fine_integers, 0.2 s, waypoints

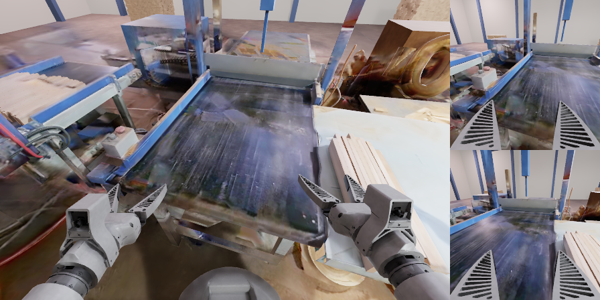R 362 -253 214, 94 2 -33, 1 -100 -2, 119. L 350 253 194, 93 -2 -38, -2 -100 0, 119. Base. Head 0 44. Camera 64 22 623, 71 -1 -70, -1 -100 0
36156,-25253,21399,-25422,57,-18066,11877,34974,25261,19435,25953,-237,17452,11893,0,0,0,0,7754

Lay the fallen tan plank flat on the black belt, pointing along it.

36184,-25253,21385,-25423,59,-18063,11877,35003,25261,19422,25954,-234,17449,11893,704,275,203,0,7754
